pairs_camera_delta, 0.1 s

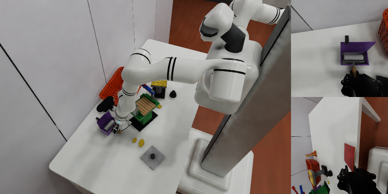R 431 -94 1201, -73 31 60, 62 68 39, 23. L -151 178 1014, -23 51 83, 53 -64 55, 15. Camera 912, 0 -64 -77

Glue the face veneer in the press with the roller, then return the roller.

R: position x=+4 y=+12 z=+9 rotation rx=-0.4 ry=-0.2 rz=+0.2 grip=+8 | L: position x=+1 y=+0 z=+0 rotation rx=-0.1 ry=+0.3 rz=-0.3 grip=-11
